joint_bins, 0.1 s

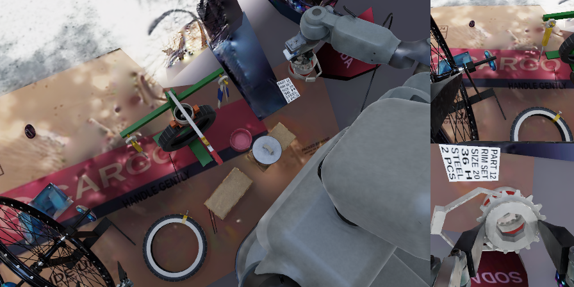R joints -68 28 21 92 -32 -25 -73, 338 -531 182, 5 -17 -98, 95 -30 10, 55. L joints 135 -52 -110 -122 -51 33 51, 300 451 519, 75 -31 -58, -38 -92 -1, 101. Camera 152 191 1365, 17 -19 -97, -75 -66 0

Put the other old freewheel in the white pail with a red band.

130 128 127 127 128 128 127 75 128 128 128 128 128 128 128 255
